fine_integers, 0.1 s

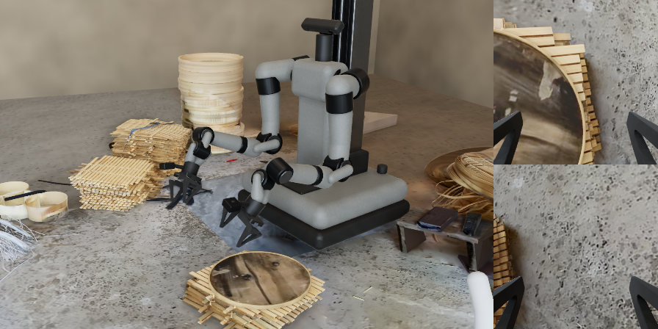R 553 -141 185, 56 25 -79, 0 -95 -31, 90. L 552 180 186, 56 -26 -79, 0 -95 31, 90. Base. Camera 1312 1315 908, -55 -76 -34, -81 58 0
55257,-14091,18468,-27181,1335,-8299,8985,55192,17994,18593,27161,1367,8227,8978,0,0,0

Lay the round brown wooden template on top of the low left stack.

done
